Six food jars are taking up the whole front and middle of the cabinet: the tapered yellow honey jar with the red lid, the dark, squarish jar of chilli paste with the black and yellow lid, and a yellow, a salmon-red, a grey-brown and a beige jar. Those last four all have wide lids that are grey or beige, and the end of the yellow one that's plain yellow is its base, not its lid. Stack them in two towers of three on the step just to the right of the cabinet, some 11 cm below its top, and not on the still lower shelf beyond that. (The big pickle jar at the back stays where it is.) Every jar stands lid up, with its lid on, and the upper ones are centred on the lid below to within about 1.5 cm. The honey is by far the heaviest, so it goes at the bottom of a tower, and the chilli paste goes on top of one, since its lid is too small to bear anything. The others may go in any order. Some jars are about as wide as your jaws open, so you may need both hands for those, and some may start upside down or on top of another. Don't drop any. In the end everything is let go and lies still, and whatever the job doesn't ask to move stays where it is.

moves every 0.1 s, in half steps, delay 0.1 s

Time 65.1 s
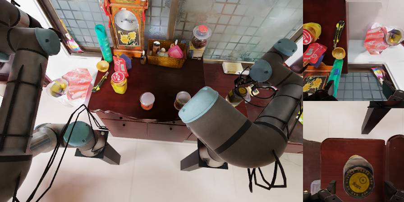C562 R632687368500600500400500508087 L387635399504588548400500507087

R500460500
R500476500
R500486500
R500494500
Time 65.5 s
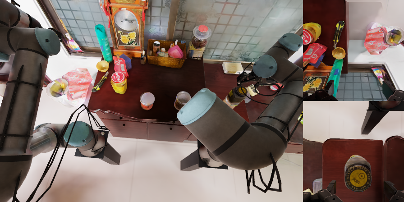C562 R632683368500600500400500508087 L387635399504588548400500507087

hold
hold
hold
hold
